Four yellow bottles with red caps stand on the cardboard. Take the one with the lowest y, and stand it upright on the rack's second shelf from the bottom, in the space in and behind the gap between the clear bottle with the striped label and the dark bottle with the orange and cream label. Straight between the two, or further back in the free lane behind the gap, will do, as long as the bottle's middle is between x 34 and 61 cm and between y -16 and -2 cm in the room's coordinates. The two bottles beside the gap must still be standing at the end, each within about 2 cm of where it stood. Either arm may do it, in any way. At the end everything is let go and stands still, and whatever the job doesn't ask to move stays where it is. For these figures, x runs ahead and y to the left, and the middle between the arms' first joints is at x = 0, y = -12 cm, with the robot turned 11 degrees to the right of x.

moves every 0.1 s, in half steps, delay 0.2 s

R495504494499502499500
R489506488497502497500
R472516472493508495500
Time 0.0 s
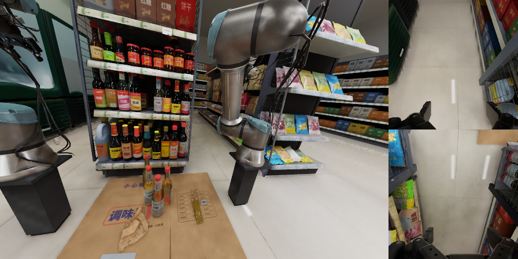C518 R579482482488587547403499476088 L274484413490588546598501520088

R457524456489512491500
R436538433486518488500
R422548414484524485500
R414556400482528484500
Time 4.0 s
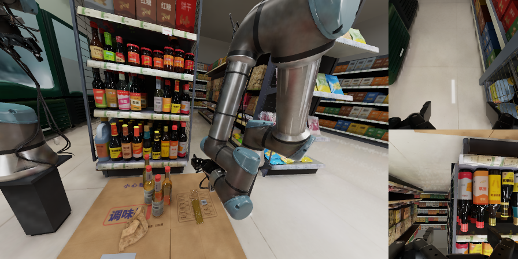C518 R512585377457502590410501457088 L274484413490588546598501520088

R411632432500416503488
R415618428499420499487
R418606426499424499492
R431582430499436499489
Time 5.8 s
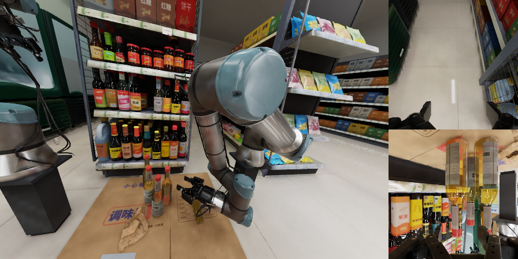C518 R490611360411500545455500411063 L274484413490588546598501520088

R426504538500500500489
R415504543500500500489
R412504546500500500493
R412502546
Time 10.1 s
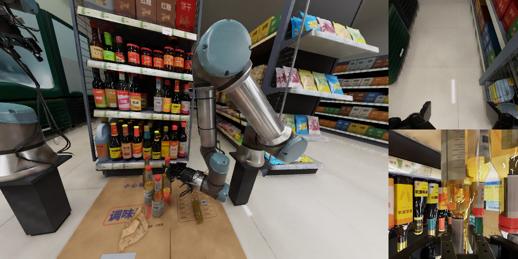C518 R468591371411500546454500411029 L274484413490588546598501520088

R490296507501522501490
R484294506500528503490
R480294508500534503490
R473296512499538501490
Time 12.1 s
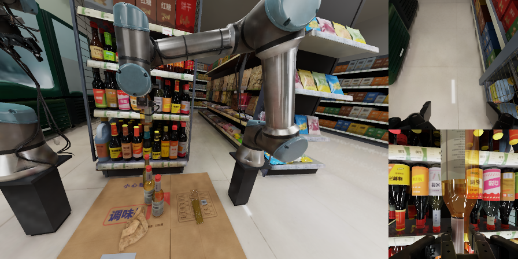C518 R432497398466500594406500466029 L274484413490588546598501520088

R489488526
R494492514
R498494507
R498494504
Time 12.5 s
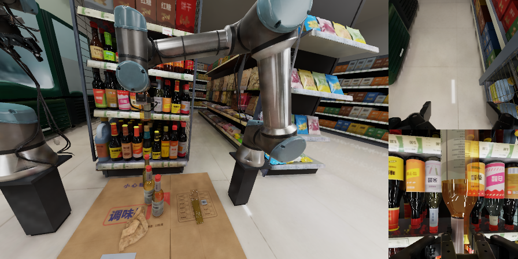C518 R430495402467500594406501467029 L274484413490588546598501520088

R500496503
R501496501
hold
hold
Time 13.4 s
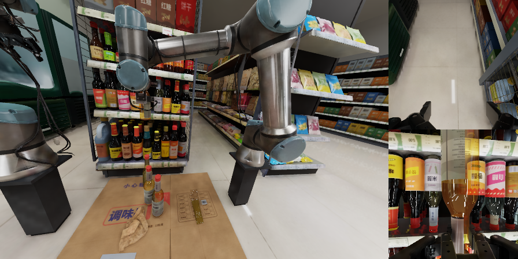C518 R430495402467500594406500467029 L274484413490588546598501520088

hold
R497502506497500500490
R494502511
R486504529489500499490
R481508547483500496490
R473510565476500495490
R470512579471500494490
R468514586468500494490
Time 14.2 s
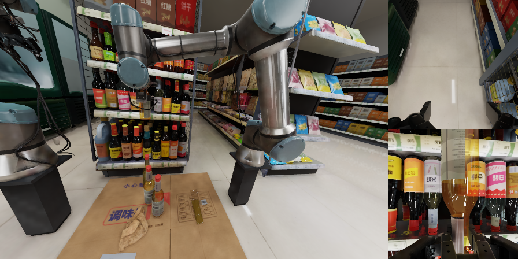C518 R428495406466505594406499466029 L274484413490588546598501520088

R468514589465500494490
R466514593465500494490
R464514597466500493490
R464512600472502493490
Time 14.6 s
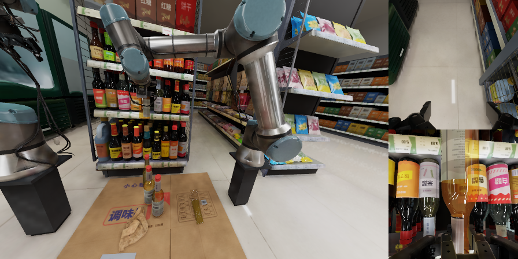C518 R424496416466518592406497466029 L274484413490588546598501520088

R464510603479502495490
R470506598486502497490
R475504591490500498490
R481492574
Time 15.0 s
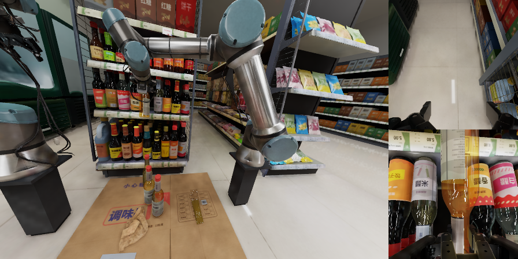C518 R420497428467529590406496467029 L274484413490588546598501520088

R485480557
R490470542
R492464529
R495464524507500502490
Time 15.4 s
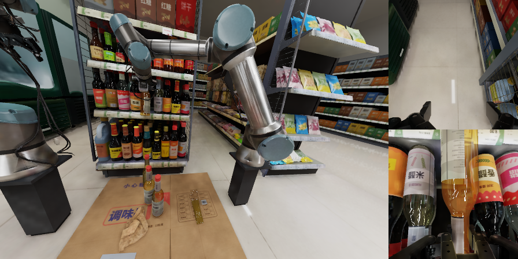C518 R418495436467531589406495467029 L274484413490588546598501520088

R495466521513500502490
R495474521521500505490
R498476521528502507490
R498484521531502507490
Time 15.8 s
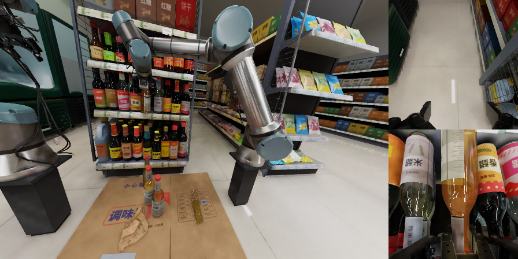C518 R417492439467527590406496466028 L274484413490588546598501520088

R498488521534502507490
R498490521535502509490
R498494521536500507490
R499500520531500507490
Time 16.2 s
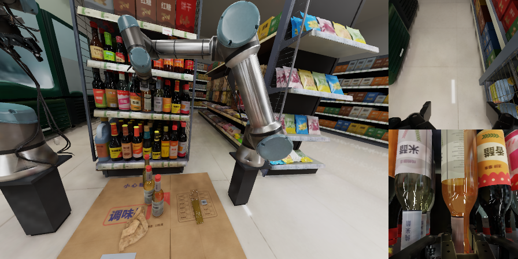C518 R416490441466513593406498466028 L274484413490588546598501520088

R499506517527500505490
R501508513518502505490
R501508510511502503490
R500504506507502502490
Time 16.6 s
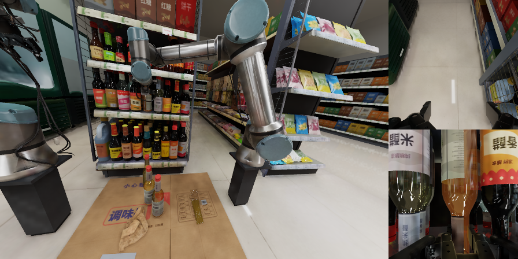C518 R416491443466502594406499466028 L274484413490588546598501520088

R501502504
hold
hold
hold
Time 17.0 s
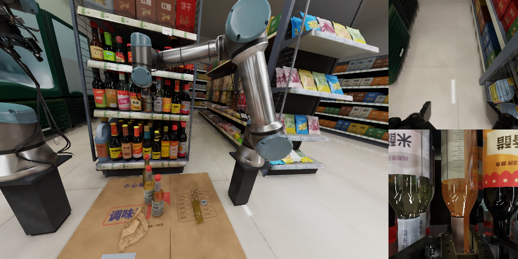C518 R416491443467499594406499467028 L274484413490588546598501520088

hold
hold
hold
hold
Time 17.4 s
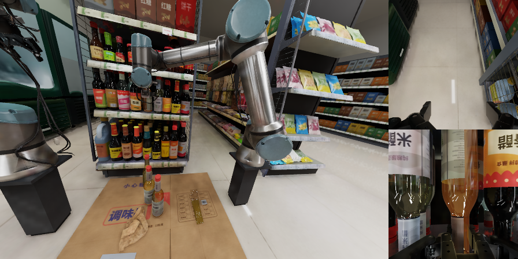C518 R416491444467499594406499467028 L274484413490588546598501520088

R500500500500498500524
R499500499499498501524
R499500499499498501524
R499500499499500501524
R499500499500500500524
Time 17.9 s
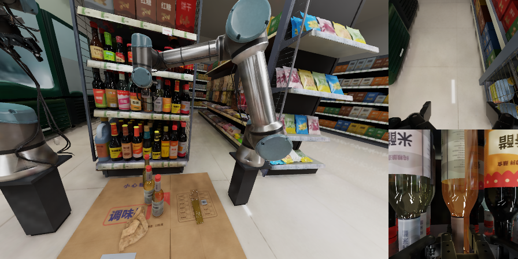C518 R416491444466499594406499466029 L274484413490588546598501520088

R500500497500500500509
R502500493
R503500486
R510502469
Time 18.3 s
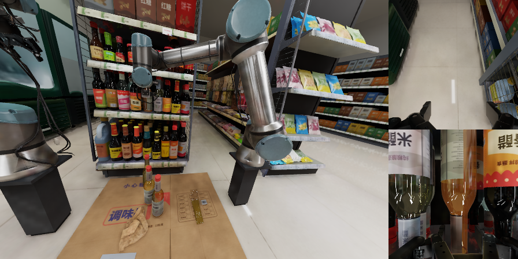C518 R416491443466500594406499466052 L274484413490588546598501520088

R516502455
R524500432
R531500415
R536500400
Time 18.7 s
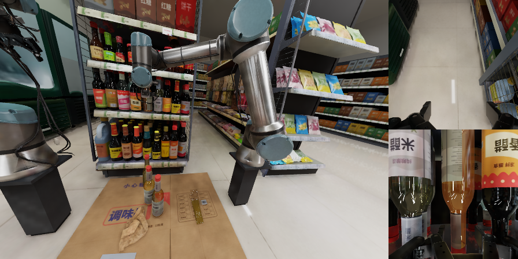C518 R418491440466500594406499466053 L274484413490588546598501520088

R539500391
R540500393
R539500397
R532500417
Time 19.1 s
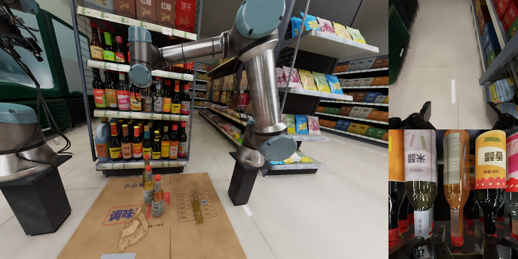C518 R422491426466500594406499466053 L274484413490588546598501520088

R524500435
R516500458
R510500475
R506500486
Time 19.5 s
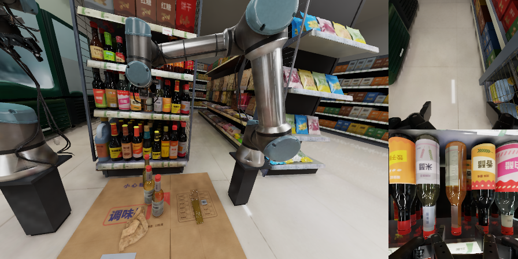C518 R425491418466500594406499466053 L274484413490588546598501520088

R505502493
R502502496
hold
hold
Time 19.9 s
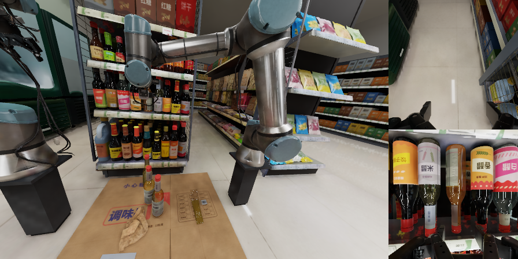C518 R426491416466499594406499466053 L274484413490588546598501520088

hold
hold
hold
hold
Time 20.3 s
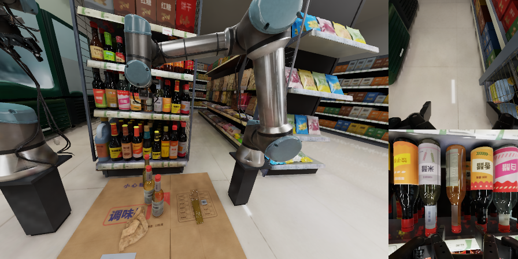C518 R426491416466499594406499466053 L274484413490588546598501520088

hold
hold
hold
hold
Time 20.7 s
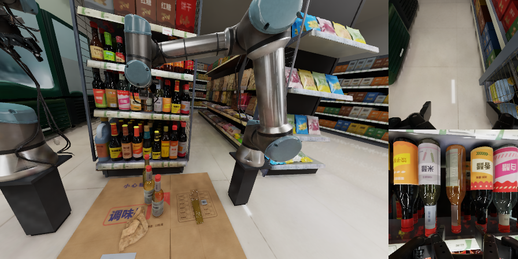C518 R426491416466499594406499466053 L274484413490588546598501520088

hold
hold
hold
hold
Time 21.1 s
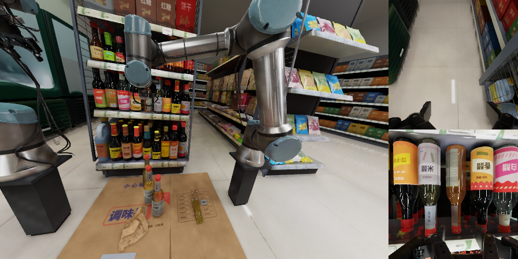C518 R426491416466499594406499466053 L274484413490588546598501520088

done
